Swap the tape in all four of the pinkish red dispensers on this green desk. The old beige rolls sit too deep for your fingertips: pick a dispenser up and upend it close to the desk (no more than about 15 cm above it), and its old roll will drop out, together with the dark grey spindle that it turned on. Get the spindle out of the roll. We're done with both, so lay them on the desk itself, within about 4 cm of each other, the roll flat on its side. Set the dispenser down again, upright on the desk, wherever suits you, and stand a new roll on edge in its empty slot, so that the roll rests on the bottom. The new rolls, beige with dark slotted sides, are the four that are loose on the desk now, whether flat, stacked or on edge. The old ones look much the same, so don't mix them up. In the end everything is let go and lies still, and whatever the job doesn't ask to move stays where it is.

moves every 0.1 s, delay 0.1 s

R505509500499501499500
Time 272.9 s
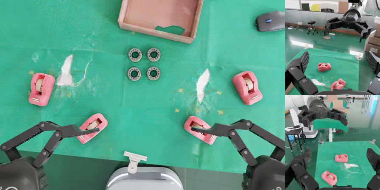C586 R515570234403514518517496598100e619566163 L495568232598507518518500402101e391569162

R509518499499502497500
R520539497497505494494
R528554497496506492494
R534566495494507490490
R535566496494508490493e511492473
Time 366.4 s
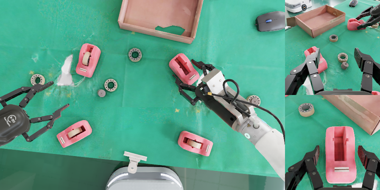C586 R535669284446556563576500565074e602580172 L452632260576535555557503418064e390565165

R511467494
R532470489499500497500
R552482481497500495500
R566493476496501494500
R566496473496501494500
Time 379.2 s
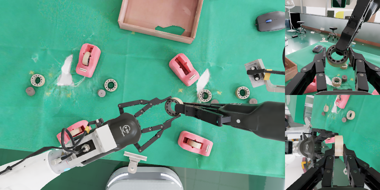C586 R525624253417555511556580521015e609549191 L521621253590494543543494410042e421591170

L500500500500500500515
L500500500500500500512
hold
hold
hold
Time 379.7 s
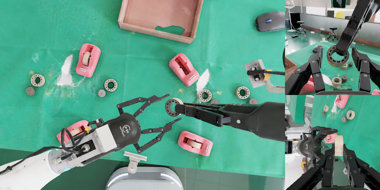C586 R525624252417555511556580521015e609549191 L521621253590494543543494410055e420591170

hold
R503497500 L494500497
R506495500 L488500494
R511502508506499494490 L469502490499499502500
R515511515511498489490 L454503487498499504500
R517522525517497482490 L436506488497497510506
R517531532521495477490 L428505490496495514506
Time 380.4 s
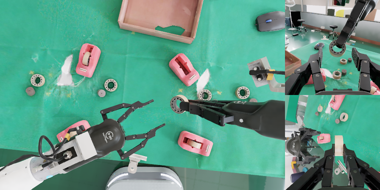C586 R529627256423562515563571530015e611546190 L510620249590498543543494410056e411587165

R515532536522493475490 L421506492496495516508
R516533537521492474490 L420509492495495516505
R514532536519490473490 L424506492496495516500
R510531535518488472490 L428504491496496515500
R504526532514489477490 L445503493497497511500
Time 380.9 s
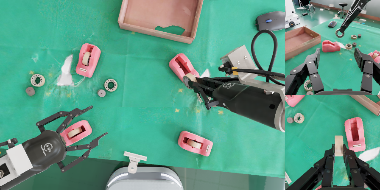C586 R539644272454583531580523556015e610540192 L475621244584522549551499414064e387567152

R499523527511490482490 L464502495498498508500
R496516516506495491490 L486500495499500503500
R493510507502497497490 L494502497
R496505503e494500504 L499502498
R497502501
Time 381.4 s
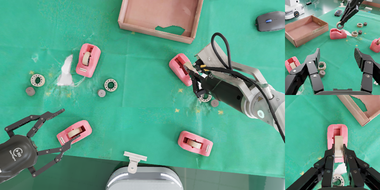C586 R539653280468587538576499565015e602539200 L463622243581530551553501415064e382557148

R498499501
R498497503
R499498501
R499499501
hold
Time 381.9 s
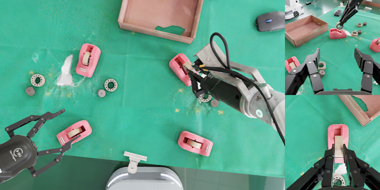C586 R538653280468587538576499565015e601539200 L463622243581530550553501415064e382557148

hold
R499502501
R498504501
R498505501
R499505500
R500504500
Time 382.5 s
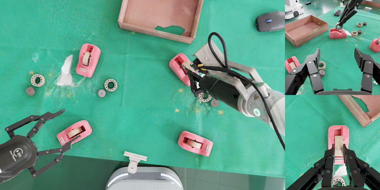C586 R538654281468587538576499566015e600540201 L463622243581530550552501415064e382557148

R499504500
R499504500
R499505500
R499506501
R498507502
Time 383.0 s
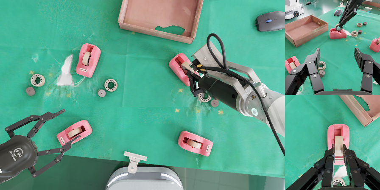C586 R538656281468587538576499566015e599541201 L463622243581530550552501415064e382557148

R497506501
R497506501
R497506502
R497507502
R496507502
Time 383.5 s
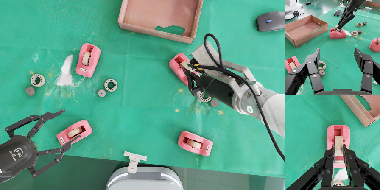C586 R537659282468587538576499565015e598543202 L463622243581530550552501415064e382557148

R497507502
R497507502
R498505501
R498502499
hold
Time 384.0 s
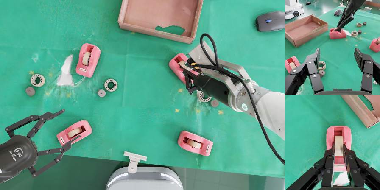C586 R536662283468587538576499565015e596545202 L463622243581530550552501415064e382557148

hold
hold
hold
R500500500500500500516
R500500500500500500516
R501496499500500500513
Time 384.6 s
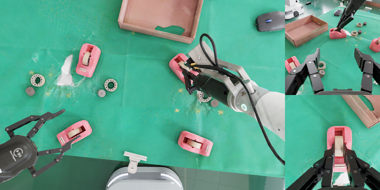C586 R536662283468587538576499565021e596545202 L463622243581530550552501415064e382557148

R503492497
R509477493
R513466489501499501500
R515464487508495508513
R516471484512492515513
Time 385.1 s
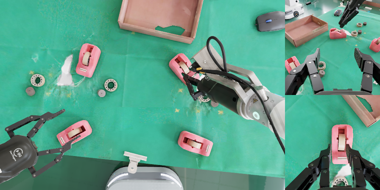C586 R536652279464585539573500569031e603541198 L463622243581530550552501415064e382557148

R522481478512494518522
R519480476513494520516e538545428
R520477474515494522520e525552428
R522476471517493524512e512553436
R521473470519492525507e499554449
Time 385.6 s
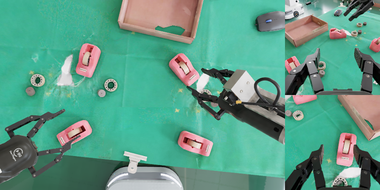C586 R539642271439565546561501579060e619554175 L463622243581530550552501415064e382557148

R519466472522492527500e485554469
R514467478519495523500e480544486
R506470483515497519500e478534500
R498486490505500511500
R492495497501499504500
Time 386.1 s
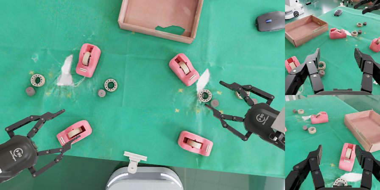C586 R547633262421534550553498585063e615570167 L463622243581530550552501415064e382557148

R498497501
hold
hold
hold
hold
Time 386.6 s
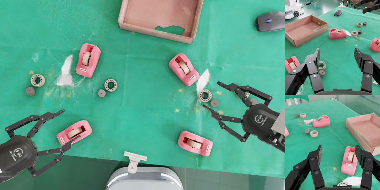C586 R546632261420532550553498585064e613571168 L463622243581530550552501415064e382557148

hold
hold
hold
hold
hold
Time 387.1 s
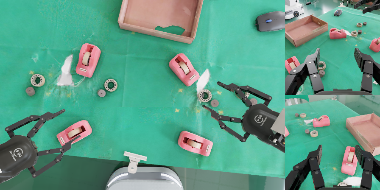C586 R546632261420532550552498585064e613571168 L463622243581530550552501415064e382557148

hold
hold
hold
hold
hold
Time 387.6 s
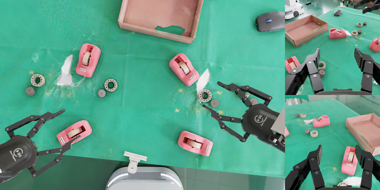C586 R546632261420532550552498585064e613571168 L463622243581530550552501415064e382557148

done
